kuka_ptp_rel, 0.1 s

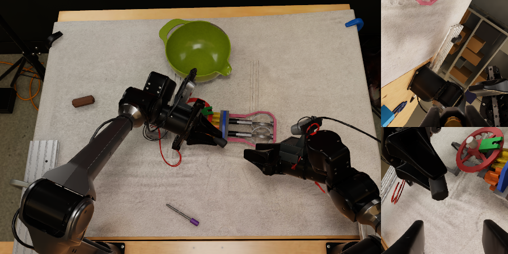R joints 29 52 -24 8 -30 29, 221 -72 173, 40 80 -45, 48 -60 -64, 43. L joints -22 97 -62 47 68 -51, 265 15 151, -28 -88 -37, 47 -46 75, 18. Camera -33 17 968, 37 6 -93, 0 -100 -7

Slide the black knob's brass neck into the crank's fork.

R: PTP_REL {A1 -0.01, A2 0.06, A3 0.22, A4 -0.48, A5 -0.31, A6 -0.29}
R: GRIP(42.7)
L: PTP_REL {A1 -0.24, A2 0.07, A3 0.25, A4 -0.64, A5 0.67, A6 -0.30}
L: GRIP(0.0)
